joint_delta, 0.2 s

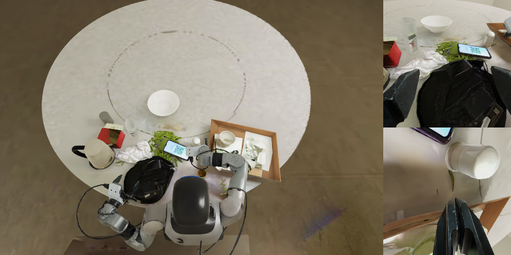R joints -88 -32 84 -4 35 72 18, 353 -61 81, 49 -3 -87, 87 4 49, 0. L joints 16 20 76 -37 -20 47 -84, 164 289 176, 90 -35 -24, -35 -93 4, 82. Camera -89 9 1140, 48 -1 -88, -1 -100 0

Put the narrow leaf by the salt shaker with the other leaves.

R592631479726431480375500
